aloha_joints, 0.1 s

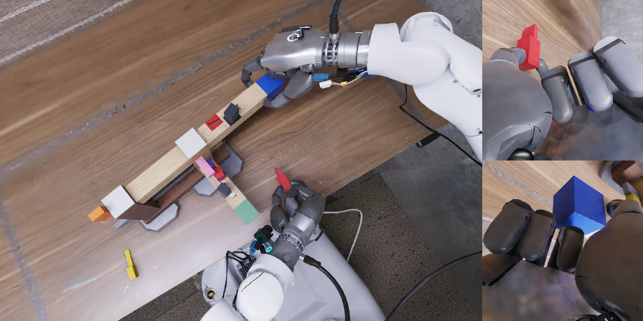R joints -38 -38 -8 -95 -25 19 49, 585 -170 190, -5 52 -86, -99 -11 -1, 34, tips -24 -142 236, -20 -182 236, -4 -138 138, 19 -142 130, 32 -145 124. L joints 18 40 83 -119 127 -21 -8, 408 -135 56, 86 -15 -49, -15 -99 4, 16, tips -45 154 226, -44 176 227, -18 138 131, 4 142 127, 22 144 123. Camera 386 2 768, 18 -11 -98, -54 -84 0
[0.312, 0.690, 1.455, -2.079, 2.214, -0.361, -0.145, 0.17, -0.045, 0.154, 0.226, -0.044, 0.176, 0.227, -0.018, 0.138, 0.131, 0.004, 0.142, 0.127, 0.022, 0.144, 0.123, -0.658, -0.662, -0.137, -1.664, -0.437, 0.338, 0.847, 0.36, -0.024, -0.142, 0.236, -0.020, -0.182, 0.236, -0.004, -0.138, 0.138, 0.019, -0.142, 0.130, 0.032, -0.145, 0.124]

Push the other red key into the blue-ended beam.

[0.309, 0.704, 1.420, -2.111, 2.130, -0.370, -0.177, 0.00, -0.045, 0.154, 0.226, -0.044, 0.176, 0.227, -0.018, 0.138, 0.131, 0.004, 0.142, 0.127, 0.022, 0.145, 0.123, -0.658, -0.662, -0.137, -1.664, -0.437, 0.338, 0.847, 0.00, -0.024, -0.142, 0.237, -0.020, -0.181, 0.236, -0.004, -0.138, 0.138, 0.019, -0.142, 0.130, 0.032, -0.145, 0.124]
